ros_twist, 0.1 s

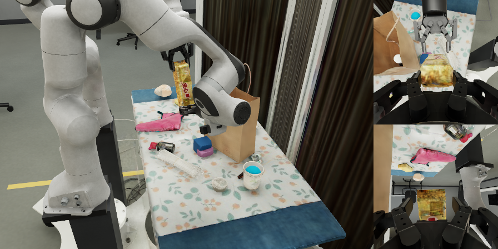R 398 -73 238, -29 87 -39, -95 -31 1, 70. L 372 13 370, 10 -36 -93, -96 -28 0, 51. Camera 200 -1069 818, 15 82 -55, 98 -18 0

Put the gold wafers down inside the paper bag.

right_twist: {linear: {x: 0.006, y: -0.043, z: 0.014}, angular: {x: -0.16, y: -0.04, z: -0.07}}
right_gripper: {position: 0.071}
left_twist: {linear: {x: -0.001, y: 0.001, z: 0.092}, angular: {x: 0.01, y: -0.02, z: -0.11}}
left_gripper: {position: 0.051}
